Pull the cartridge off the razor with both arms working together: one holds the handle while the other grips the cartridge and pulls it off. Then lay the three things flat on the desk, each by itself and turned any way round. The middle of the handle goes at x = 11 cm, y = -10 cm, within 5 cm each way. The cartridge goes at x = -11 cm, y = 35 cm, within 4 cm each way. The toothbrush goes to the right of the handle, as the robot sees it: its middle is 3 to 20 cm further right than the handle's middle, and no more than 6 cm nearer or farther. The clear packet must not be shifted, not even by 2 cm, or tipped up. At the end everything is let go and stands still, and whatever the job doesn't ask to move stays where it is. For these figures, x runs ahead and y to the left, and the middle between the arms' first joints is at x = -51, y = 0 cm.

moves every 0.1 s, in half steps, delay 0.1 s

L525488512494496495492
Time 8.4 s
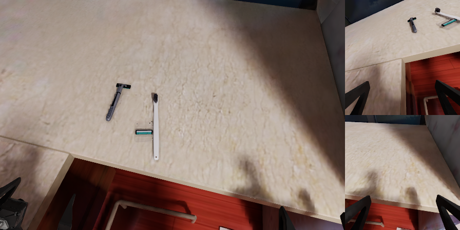C556 R560604269510534594600498490099e559604148 L440607279506537593592535480099e410601163

L553470530491490491492
L601452552490486481480
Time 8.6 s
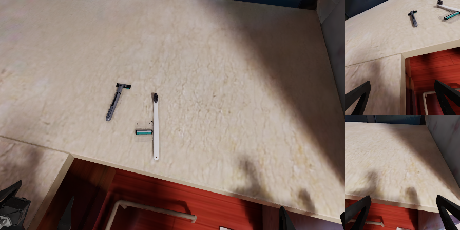C556 R560604269510534594600498490099e559604148 L441608280502544590593533482091e415602166

L632446565486484475485
L644458570484482473477
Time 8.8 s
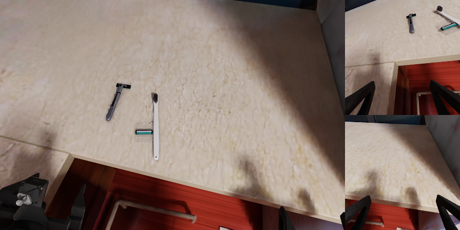C556 R560604269510534594600498490099e559604148 L453603285499549587596524487074e426604174

L644478570482482475486
L644494566478484476478e617472607
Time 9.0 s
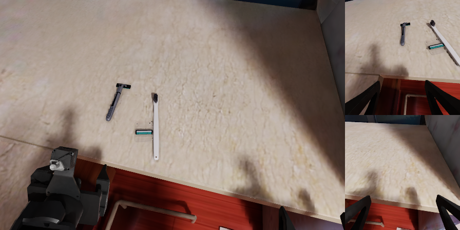C556 R560604269510534594600498490099e559604148 L465600292496554584599515494059e440604184

L644498564476486476486e599458610
Re500500500 L592496545487496489482e546470576
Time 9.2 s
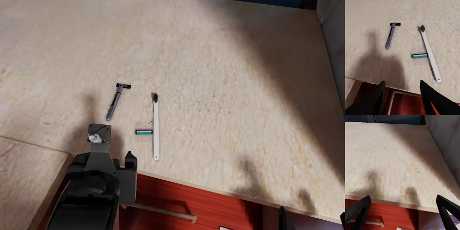C556 R560604269510534594600498490099e559604148 L480600299496562579600505501041e451600196

Re500500500 L542498519496500498491e505484538
L539516515492496497500
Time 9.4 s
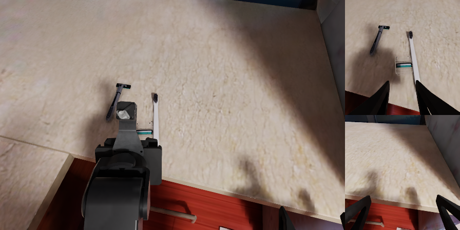C556 R560604269510534594600498490099e559604148 L484599300497562578600503501034e453599199

Re500500500 L526516518494496497500e501484534
Re500500500 L521506514e489486533
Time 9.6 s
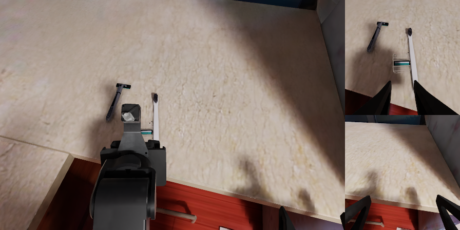C556 R560604269510534594600498490099e559604148 L485604301496567575600502504034e453598200

L542496523498498498500
L528520526498494498500
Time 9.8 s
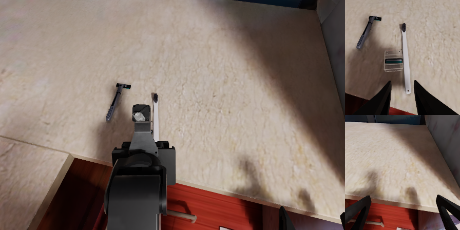C556 R560604269510534594600498490099e559604148 L487604302496566575600501504034e454597203

L526542518e494486529
L516534501e485494515
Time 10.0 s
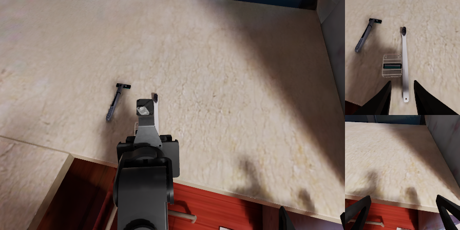C556 R560604269510534594600498490099e559604148 L492608303498568573600497505034e454596205

L498512504499504508500
L491494509
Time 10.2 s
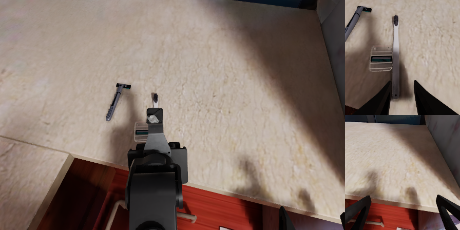C556 R560604269510534594600498490099e559604148 L493610302498568573600499504034e453596206

L493490511
L493490511
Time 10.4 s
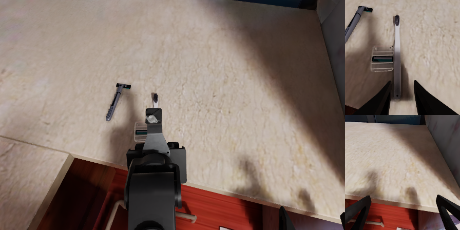C556 R560604269510534594600498490099e559604148 L492610302498568573600499504034e453596206

L493490511
L495492508
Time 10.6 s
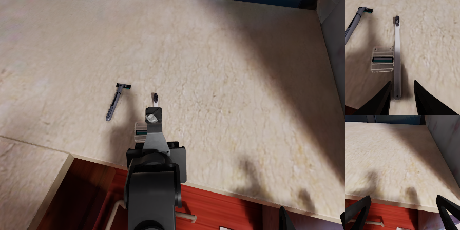C556 R560604269510534594600498490099e559604148 L492609303498568573600499504034e453595206

L496498504
hold
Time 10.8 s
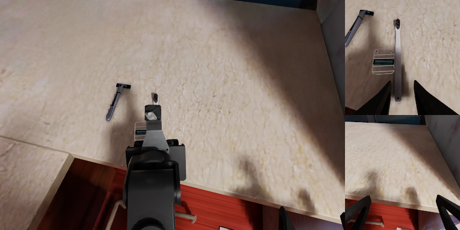C556 R560604269510534594600498490099e559604148 L492609304497568574600499504034e453595207

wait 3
L494510500502498500500
L490522501
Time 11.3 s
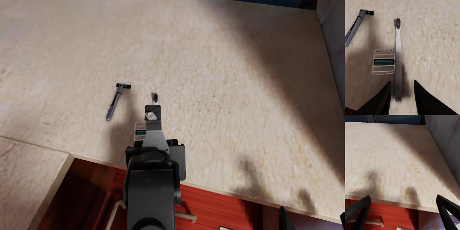C556 R560604269510534594600498490099e559604148 L492609304497566575600500504034e453595207

L492532497498498500500e478500506
L494536495e475498512
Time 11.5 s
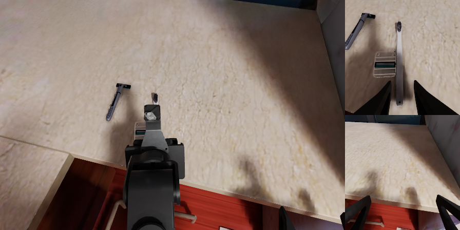C556 R560604269510534594600498490099e559604148 L490611304497567574600497507034e451595207

L498528496499502506500
L510514497
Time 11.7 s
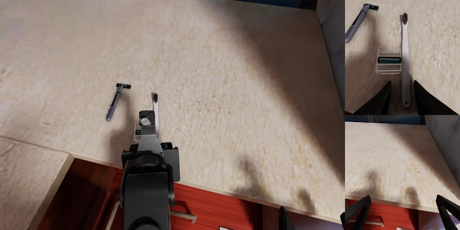C556 R560604269510534594600498490099e559604148 L488614304494567574600501507034e449595207

L514508497
L516508495e487492515
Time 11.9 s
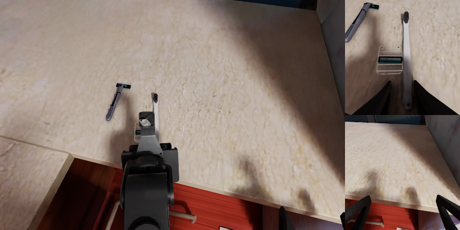C556 R560604269510534594600498490099e559604148 L489614305494567574600500508034e449595208

L516508495e487492515
L510508495498506504500
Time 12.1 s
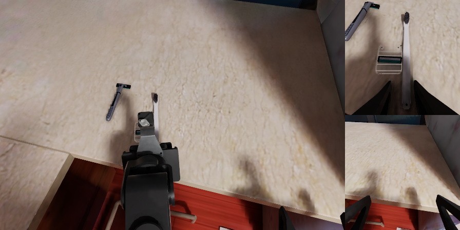C556 R560604269510534594600498490099e559604148 L489614305495567574600499507034e448594209

L507510493
L507508493
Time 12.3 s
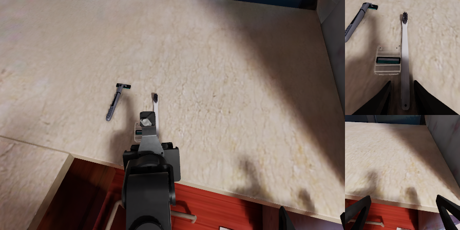C556 R560604269510534594600498490099e559604148 L489614305495566575600500507034e447594210

L507508493
L507508493
L506506496
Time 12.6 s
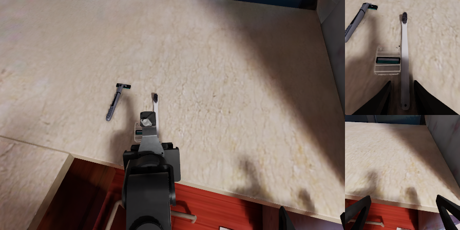C556 R560604269510534594600498490099e559604148 L489614305495566575600500507034e447594210

L506504496
L504504498
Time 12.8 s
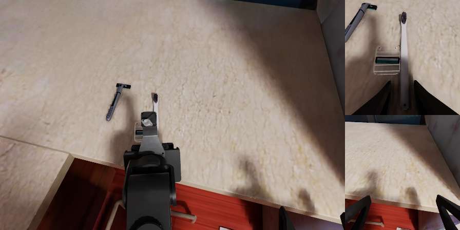C556 R560604269510534594600498490099e559604148 L490614305495566575600500507034e447594210

L504502498
hold
L506502500
L510502499
L510502499
L506506498e497496506
L504506498498500500472e497496506
L506506498498502500472
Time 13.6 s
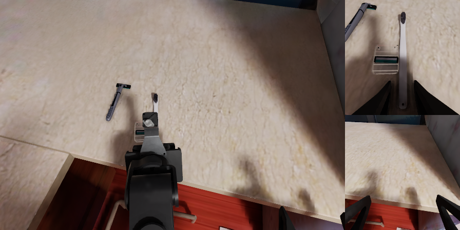C556 R560604269510534594600498490099e559604148 L491614304495567575600500506016e447594211

L496504500500498500486
L496504500
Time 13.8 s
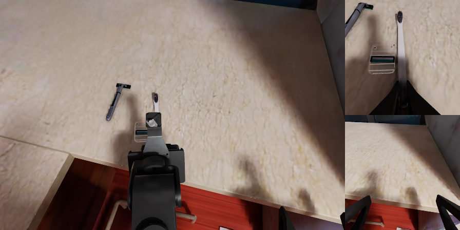C556 R560604269510534594600498490099e559604148 L491614304496567575600500506011e447593211

L496504500
hold
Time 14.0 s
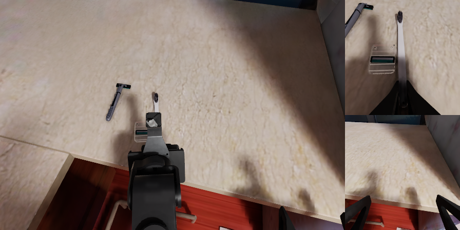C556 R560604269510534594600498490099e559604148 L491614304495566575600500506011e447593211

L502476500500512500490
L506450500500524500490
L538436499504538498491
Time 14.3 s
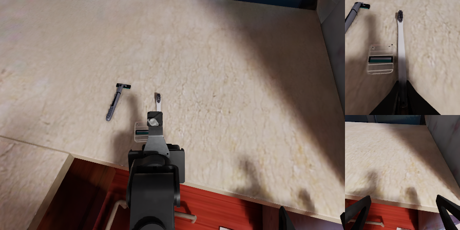C556 R560604269510534594600498490099e559604148 L492614303501570572600502498011e444593212

L570430500508548495491
L610438501510554495491e492468547
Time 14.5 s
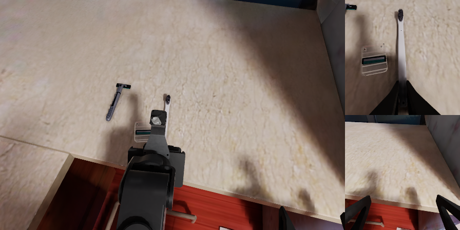C556 R560604269510534594600498490099e559604148 L499612302514571569598500480011e442592214

L625448504510554497491e509462555
L625466502508554501491
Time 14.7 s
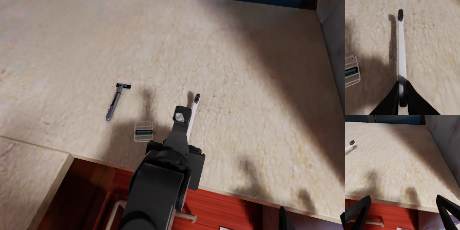C556 R560604269510534594600498490099e559604148 L512606302529568567592500460011e442589218

L626484498502552498491
L620492494502550500491
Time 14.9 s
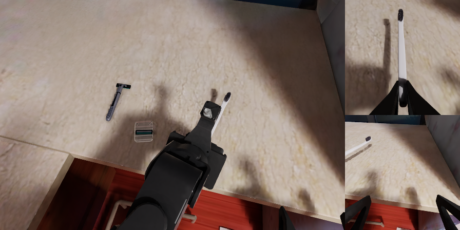C556 R560604269510534594600498490099e559604148 L522607301541568560583499444011e444585223

L612490495502546500491
L570512500502526500491
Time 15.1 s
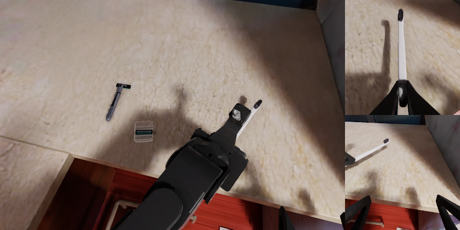C556 R560604269510534594600498490099e559604148 L534607300552568552572499430011e447581227

L540536503502508500491
L520542496e511490509
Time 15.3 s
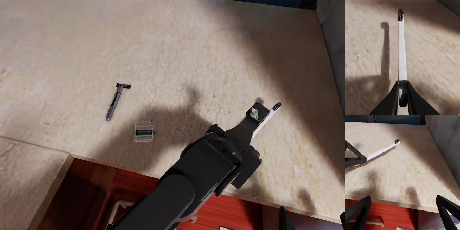C556 R560604269510534594600498490099e559604148 L537611301553568551570499428011e450579229

L513534493e505490510
L510510497
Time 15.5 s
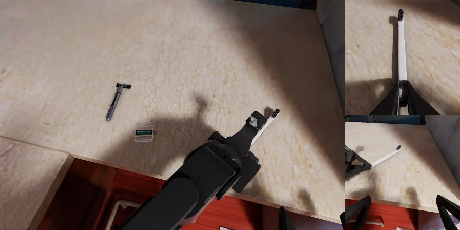C556 R560604269510534594600498490099e559604148 L539614300554567550569499427011e450578230

L506496501
L504496502
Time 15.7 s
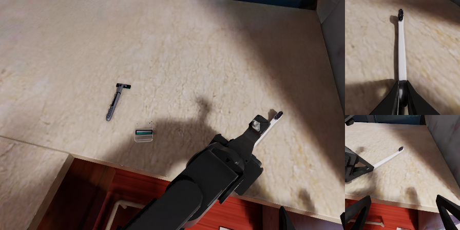C556 R560604269510534594600498490099e559604148 L539614300554567550569499427011e450578230

L504496500
L504496500
L504496500
hold
L502494500
L500490500
L502490500500500500525
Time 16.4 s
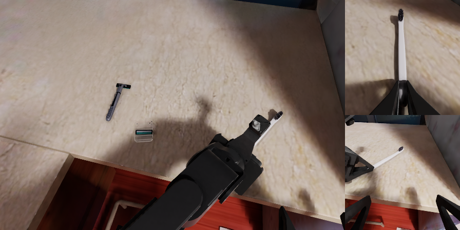C556 R560604269510534594600498490099e559604148 L539614300554568550569500427012e450578230

L504490500502502498525
L504490500502502498520
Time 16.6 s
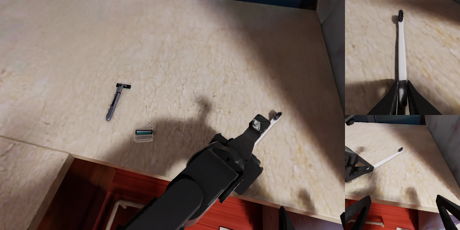C556 R560604269510534594600498490099e559604148 L539614300554568550569500427031e450578230

L502490500
L504490500
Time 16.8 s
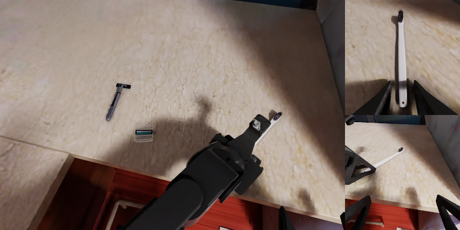C556 R560604269510534594600498490099e559604148 L539614300554568550569500427033e450578230

L504490500
L504490500
L500462502498494500500
L494436502494488502500
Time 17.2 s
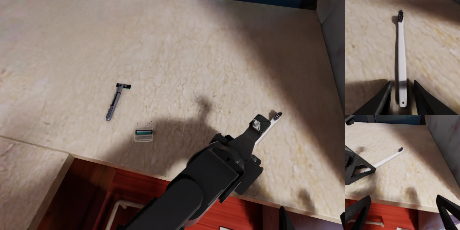C556 R560604269510534594600498490099e559604148 L538614300551570550570500429033e450578230

L467414519494482500500
L437406539494476499500e464476525
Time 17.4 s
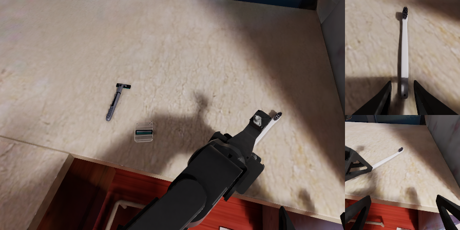C556 R560604269510534594600498490099e559604148 L536609300546574549574499433033e450577231

L400432558494474500500e444476525
L369466569497474506500
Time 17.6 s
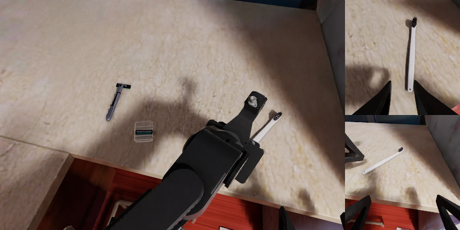C556 R560604269510534594600498490099e559604148 L528601305542575551579497439033e446575233

L363492565490472505500
L367494561490474505500
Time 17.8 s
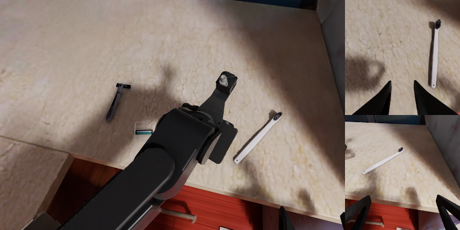C556 R560604269510534594600498490099e559604148 L515602310535579551584498447033e440573235

L371486565490474503500
L367486567490472503500
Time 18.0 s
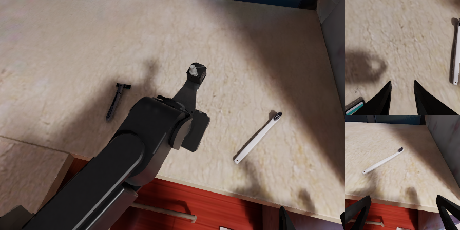C556 R560604269510534594600498490099e559604148 L504600315530580551588497453033e435571236

L359496568489470507500
L359502566487470507500
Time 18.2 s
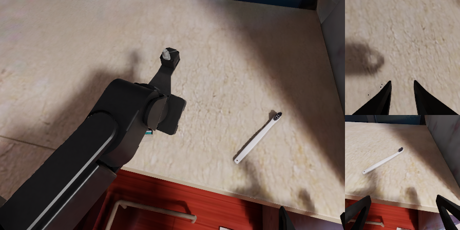C556 R560604269510534594600498490099e559604148 L489600323522584550593498463033e430568238

L363500564488472505500
L366498559488472505500
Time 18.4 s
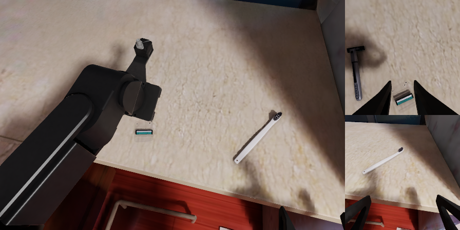C556 R560604269510534594600498490099e559604148 L477599329515586549596499471033e426564240

L386514548488476505500
L407530540490480503500
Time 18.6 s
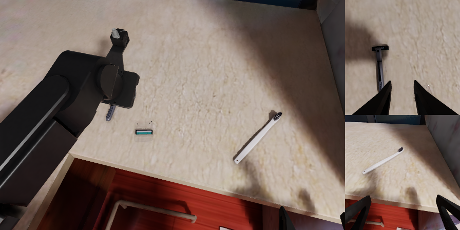C556 R560604269510534594600498490099e559604148 L468599333511587548597500477033e425561241

L446548521492488501500
L470556506494492500500
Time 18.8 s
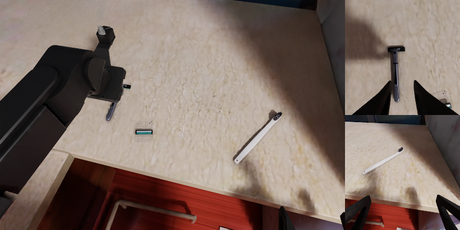C556 R560604269510534594600498490099e559604148 L463603335508588547598501480033e424560242

L490538499496496498500
L496520494
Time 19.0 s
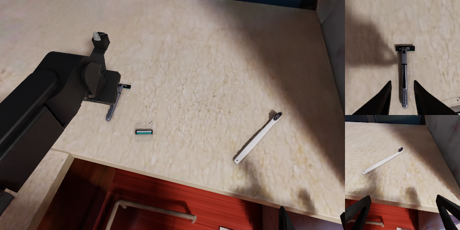C556 R560604269510534594600498490099e559604148 L460607336507588546598502482033e424559243

L504506496
L504504498
